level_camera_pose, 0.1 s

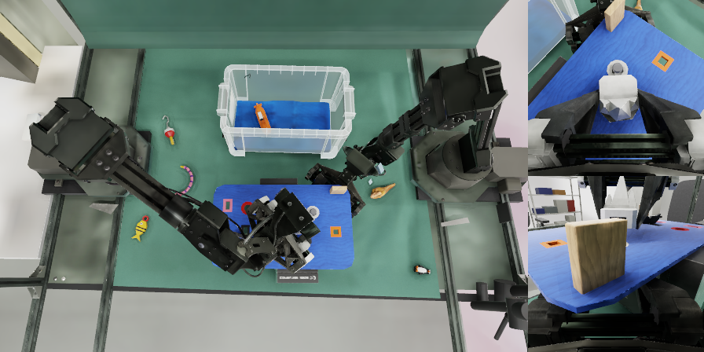R 102 764 147, -69 -10 -72, -72 -1 69, 41. L 66 697 118, 57 70 43, 61 -2 -79, 42. Camera 873, -1 95 30, 100 1 0
R525691287431490428428499569041 L516674279557570543561498421042

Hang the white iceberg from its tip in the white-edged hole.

R525691287431490428428499569000 L517676280558569543560498420000
